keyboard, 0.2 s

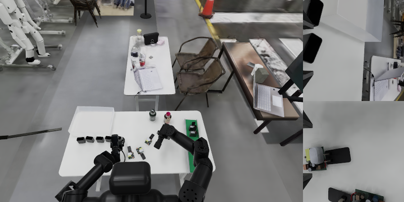R 137 1258 621, 9 95 31, -89 -7 46, 72. L -237 1228 572, -11 52 85, 99 0 13, 70. Camera 1307, 2 78 62, 100 -3 0

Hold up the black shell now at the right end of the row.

R> a4 f1 w1 q2 l1
